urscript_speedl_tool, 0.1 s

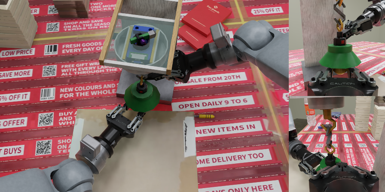R 4 716 484, -90 43 -8, -9 0 100, 0. L -7 787 454, 56 11 82, 83 1 -56, 36. Camera 840, 0 86 51, 100 0 0

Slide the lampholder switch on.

speedl(in_tool([0.003, -0.015, 0.000, 0.00, 0.00, 0.00]), a=5) # right
rq_move(255) # right
speedl(in_tool([0.008, 0.001, 0.002, 0.00, 0.00, 0.00]), a=5) # left
rq_move(206) # left
